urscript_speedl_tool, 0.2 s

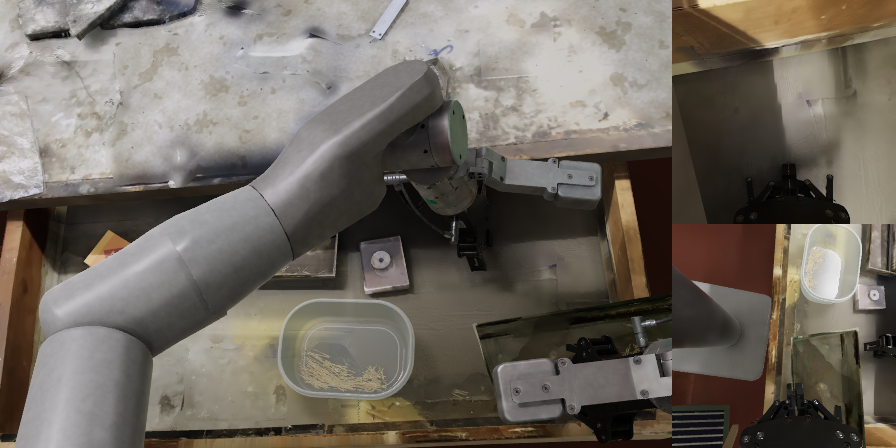R 106 708 110, -43 90 6, -9 -11 99, 2. L 48 836 318, 27 96 -4, -13 -1 -99, 1. Camera 845, -15 91 38, 99 16 0

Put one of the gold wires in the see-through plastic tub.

speedl(in_tool([0.000, 0.000, 0.000, 0.00, 0.00, 0.00]), a=5) # right
rq_move(255) # right
speedl(in_tool([0.011, 0.031, -0.032, 0.00, -0.01, 0.00]), a=5) # left
rq_move(255) # left
